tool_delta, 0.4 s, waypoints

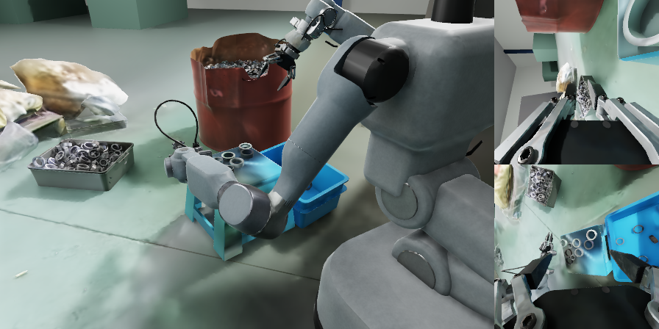R 76 355 1189, -56 83 -3, 77 53 36, 101. L -262 574 1091, -29 30 91, 10 95 -29, 20. Camera 878, 0 50 86, 100 0 0

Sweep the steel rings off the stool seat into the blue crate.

R500500500500500500501 L547522518500503501501
